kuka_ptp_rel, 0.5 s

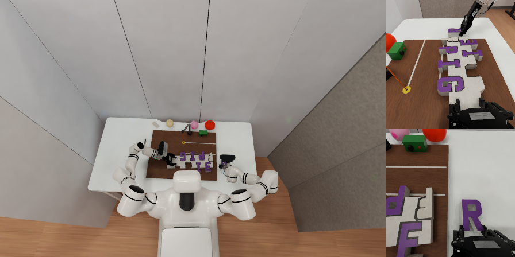R joints 29 82 -157 -101 11 56 86, 332 -249 25, 45 -1 -89, -1 -100 1, 42. L joints -33 -103 97 44 -82 -72 98, 347 111 57, 3 -65 -76, -100 -4 -1, 44. Camera -140 -18 1452, 48 0 -88, 3 -100 1

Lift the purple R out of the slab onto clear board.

R: PTP_REL {A1 -2.70, A2 1.44, A3 2.23, A4 0.81, A5 -1.59, A6 -0.23, A7 -2.61}
R: GRIP(56.7)
L: GRIP(43.9)
